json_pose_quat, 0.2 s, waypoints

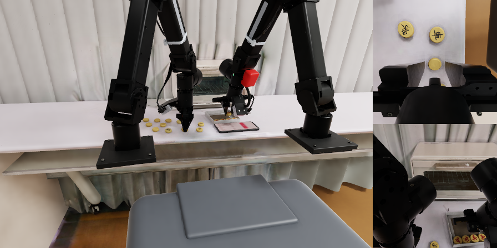R 364 -134 26, 37 3 -93, 10 -99 1, 24. L 264 66 15, 0 -1 -100, -99 16 0, 39. Camera -470 174 352, 91 -14 -40, -15 -99 0
{"right": {"position": [0.364, -0.134, 0.026], "rotation": [0.004, -0.981, -0.051, -0.187], "gripper": 0.024}, "left": {"position": [0.264, 0.066, 0.015], "rotation": [0.002, 0.649, -0.761, 0.002], "gripper": 0.039}}

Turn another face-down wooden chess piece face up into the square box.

{"right": {"position": [0.364, -0.133, 0.018], "rotation": [0.009, -0.980, -0.050, -0.192], "gripper": 0.023}, "left": {"position": [0.264, 0.066, 0.011], "rotation": [0.003, 0.650, -0.760, 0.001], "gripper": 0.038}}
